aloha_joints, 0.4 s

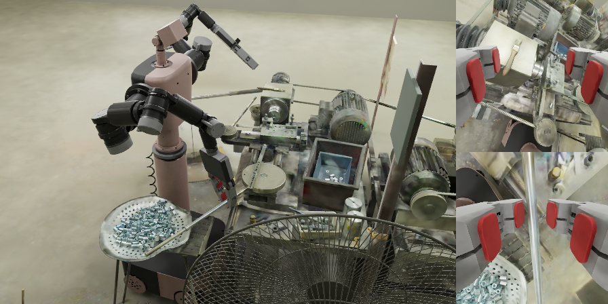R joints 20 77 126 83 -63 36 -7, 379 -204 140, 21 10 -97, 84 -53 12, 39. L joints 16 -54 66 123 20 94 -68, 261 496 454, 78 0 -63, 30 -87 38, 106. Camera 851 -1469 1318, -29 77 -56, 94 35 0
[0.283, -0.935, 1.145, 2.154, 0.346, 1.635, -1.184, 1.00, 0.357, 1.350, 2.195, 1.455, -1.095, 0.624, -0.122, 0.37]

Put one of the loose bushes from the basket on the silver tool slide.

[0.283, -0.935, 1.145, 2.154, 0.346, 1.635, -1.184, 1.00, 0.333, 1.356, 2.183, 1.444, -1.110, 0.604, -0.136, 0.25]
